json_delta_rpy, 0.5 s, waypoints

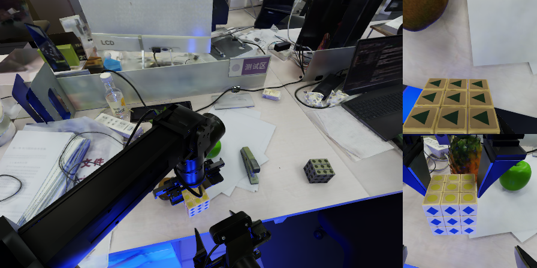R 208 -32 125, 91 26 -32, 27 -96 -3, 86. L 295 5 118, 0 1 -100, 28 -96 -1, 56. Camera 75 25 603, 64 -12 -76, -19 -98 0

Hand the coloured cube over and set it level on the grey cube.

{"right": {"position": {"x": -3.4, "y": 9.7, "z": -5.8}, "rotation": {"roll": -2.2, "pitch": -1.0, "yaw": 0.0}, "grip": 0.99}, "left": {"position": {"x": 0.2, "y": 0.1, "z": 0.2}, "rotation": {"roll": -0.1, "pitch": 0.0, "yaw": -0.1}, "grip": 0.52}}
